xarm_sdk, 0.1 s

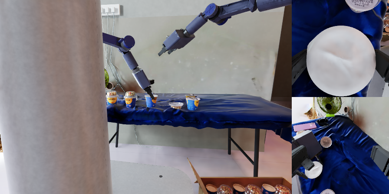R 465 -146 295, 52 67 -53, 84 -52 16, 82. L 409 -77 70, 17 -47 -87, -94 -34 -1, 71. Camera -411 -202 217, 97 18 -18, 18 -98 0
right.set_servo_cartesian([464.5, -146.1, 295.0, 162.7, -56.4, 72.9])
right.set_gripper_position(847)
left.set_servo_cartesian([408.9, -77.2, 69.9, -179.6, -30.0, -70.4])
left.set_gripper_position(739)

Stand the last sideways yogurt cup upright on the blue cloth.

right.set_servo_cartesian([464.7, -146.0, 295.2, 162.6, -56.4, 73.0])
right.set_gripper_position(850)
left.set_servo_cartesian([408.7, -77.4, 66.8, -179.7, -30.1, -70.1])
left.set_gripper_position(702)
